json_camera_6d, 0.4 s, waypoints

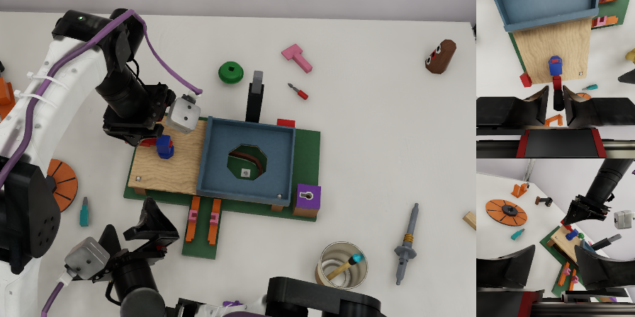R -179 96 792, -40 -83 38, 77 -53 -35, 90. L -172 -45 858, 30 49 82, -23 87 -44, 32. Camera 863, 4 -44 -90
{"right": {"position": [-0.179, 0.096, 0.792], "rotation": [-0.494, -0.159, -0.855, 0.775, -0.527, -0.349], "gripper": 0.090}, "left": {"position": [-0.172, -0.045, 0.858], "rotation": [0.926, 0.056, -0.374, -0.230, 0.869, -0.438], "gripper": 0.032}}

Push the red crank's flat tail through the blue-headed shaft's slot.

{"right": {"position": [-0.178, 0.096, 0.792], "rotation": [-0.494, -0.159, -0.855, 0.775, -0.527, -0.349], "gripper": 0.091}, "left": {"position": [-0.189, -0.044, 0.858], "rotation": [0.926, 0.072, -0.371, -0.248, 0.856, -0.453], "gripper": 0.032}}
